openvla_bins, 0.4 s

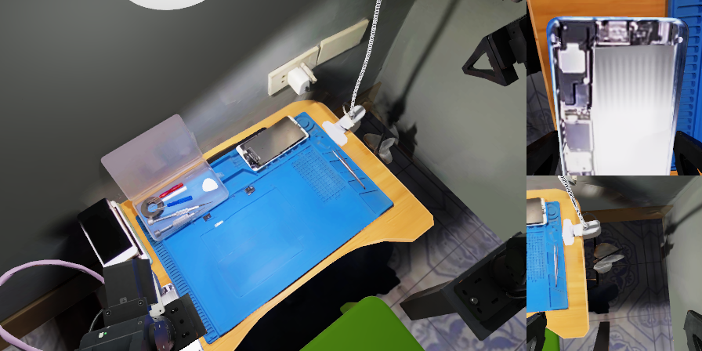R 336 -176 528, -24 0 97, 85 -48 21, 90. L -160 262 615, -5 32 95, 87 -46 20, 75. Camera 707, 0 -43 -90

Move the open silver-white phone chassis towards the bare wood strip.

128 128 128 128 128 128 255 126 134 137 127 127 125 181
